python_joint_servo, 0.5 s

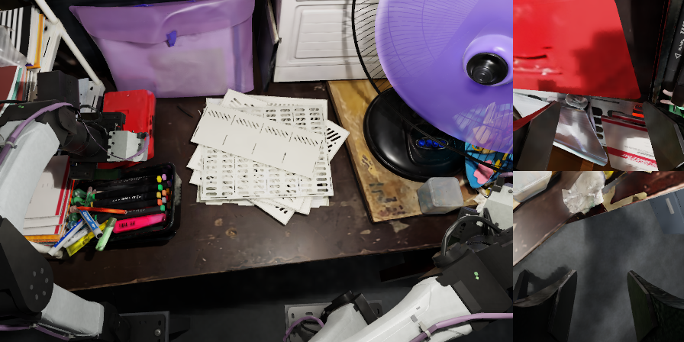R joints -64 51 48 -40 -2 -36, 101 -470 194, 35 -65 -68, -54 -73 42, 54. L joints 5 101 79 -55 9 99, 379 271 113, 24 -13 -96, -97 8 -25, 87. Camera 29 -64 821, 37 -2 -93, -5 -100 0
right.servo_j([-1.113, 0.888, 0.832, -0.694, -0.028, -0.636])
right.gripper.move(0.054)
left.servo_j([0.082, 1.759, 1.376, -0.960, 0.149, 1.736])
left.gripper.move(0.087)

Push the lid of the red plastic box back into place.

right.gripper.move(0.055)
left.servo_j([0.076, 1.813, 1.346, -0.907, 0.147, 1.729])
